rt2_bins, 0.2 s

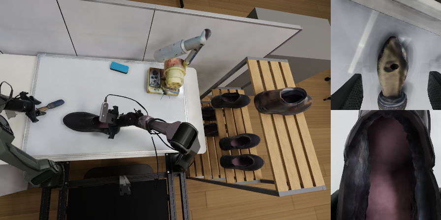R 218 75 105, 11 61 -79, 99 -15 3, 74. L 325 401 32, 17 -34 -92, 91 42 1, 55. Camera 2 7 1057, 27 -25 -93, -9 -97 24

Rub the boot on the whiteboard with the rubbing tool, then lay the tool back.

0 128 128 128 128 129 128 171 128 128 128 128 128 128 114
